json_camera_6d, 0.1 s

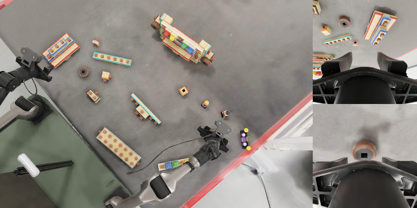R 272 141 1452, 20 -17 96, -82 -57 8, 70. L -473 -170 1321, 33 -40 86, -84 -53 8, 58. Camera 1498, 0 -14 -99
{"right": {"position": [0.272, 0.141, 1.452], "rotation": [-0.537, 0.805, 0.252, -0.818, -0.570, 0.076], "gripper": 0.070}, "left": {"position": [-0.473, -0.170, 1.321], "rotation": [-0.423, 0.747, 0.513, -0.844, -0.530, 0.077], "gripper": 0.058}}

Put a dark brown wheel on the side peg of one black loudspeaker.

{"right": {"position": [0.271, 0.143, 1.469], "rotation": [-0.531, 0.815, 0.230, -0.824, -0.560, 0.082], "gripper": 0.070}, "left": {"position": [-0.473, -0.169, 1.321], "rotation": [-0.423, 0.747, 0.513, -0.844, -0.530, 0.077], "gripper": 0.059}}
